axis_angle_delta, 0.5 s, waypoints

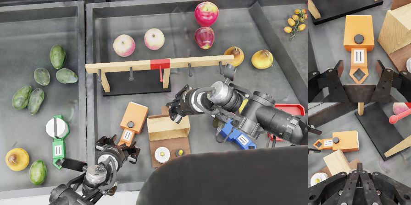R 402 -9 149, 21 45 -87, 90 -43 0, 0. L 310 146 48, 58 -22 -79, -35 -94 0, 69. Camera 101 48 1053, 33 0 -94, -1 -100 0

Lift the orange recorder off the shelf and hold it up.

right position: 0.0 0.0 0.0
left position: 2.5 -0.8 -2.9; gripper: 6.4
